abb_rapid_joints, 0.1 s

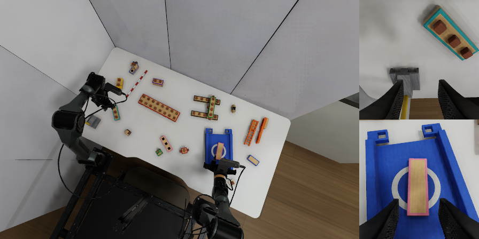R joints 0 85 -8 -11 -28 2, 269 -276 73, 69 13 -72, 20 -98 1, 44. L joints 15 109 -70 10 72 18, 260 426 96, -34 9 -93, -12 -99 -5, 39. Camera 153 -96 1151, 20 10 -97, 42 -91 0
T_ROB_R: MoveAbsJ [0.3,85.2,-8.3,-10.9,-28.2,2.5], vmax, fine, tool0;
T_ROB_R: g_MoveTo 44.4;
T_ROB_L: MoveAbsJ [15.3,108.9,-69.6,9.8,72.4,17.6], vmax, fine, tool0;
T_ROB_L: g_MoveTo 39.2;

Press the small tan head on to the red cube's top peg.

T_ROB_R: g_MoveTo 45.1;
T_ROB_L: MoveAbsJ [5.1,107.9,-71.7,5.5,73.1,11.7], vmax, fine, tool0;
T_ROB_L: g_MoveTo 47.6;
